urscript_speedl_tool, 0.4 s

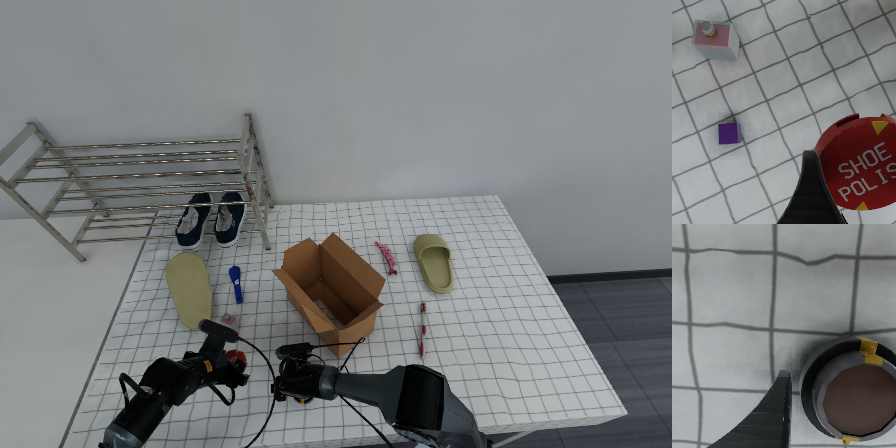R -74 900 252, -1 98 19, 99 -2 13, 79. L -232 764 264, 15 89 43, 94 1 -34, 56. Camera 926, 1 74 67, 100 -1 0

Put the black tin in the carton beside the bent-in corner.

speedl(in_tool([-0.030, 0.069, -0.108, 0.01, 0.00, 0.00]), a=5) # right
rq_move(51) # right
speedl(in_tool([0.000, 0.000, 0.000, 0.00, 0.00, 0.00]), a=5) # left
rq_move(216) # left
